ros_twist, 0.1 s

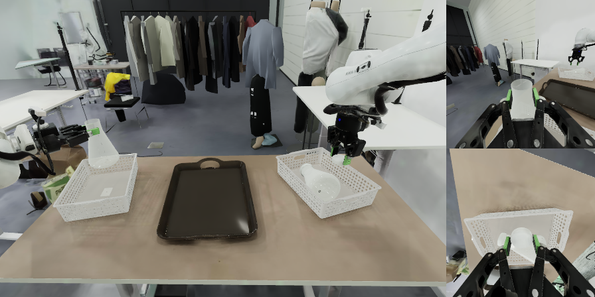R 618 -404 117, 0 0 -100, -94 -33 -1, 52. L 658 445 230, 68 -73 1, -73 -68 -1, 47. Camera -107 -40 553, 88 4 -47, 3 -100 -4

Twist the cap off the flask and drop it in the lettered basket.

right_twist: {linear: {x: -0.011, y: 0.000, z: -0.156}, angular: {x: 0.00, y: 0.00, z: 0.00}}
right_gripper: {position: 0.012}
left_twist: {linear: {x: 0.005, y: -0.008, z: -0.165}, angular: {x: 0.00, y: 0.00, z: 0.00}}
left_gripper: {position: 0.007}
